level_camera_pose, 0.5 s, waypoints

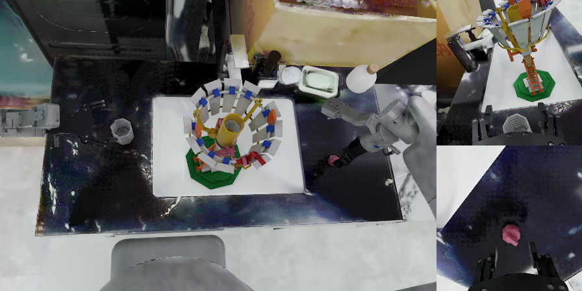R 473 823 254, 0 100 0, 67 0 74, 46. L -146 745 284, 93 33 18, 10 23 -97, 67. Camera 881, 14 94 31, 99 -15 0
R618706313500600500567500574046 L463686321593533518510523403067

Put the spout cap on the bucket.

R618706313500600500567499574045 L478662320587550503470557424068
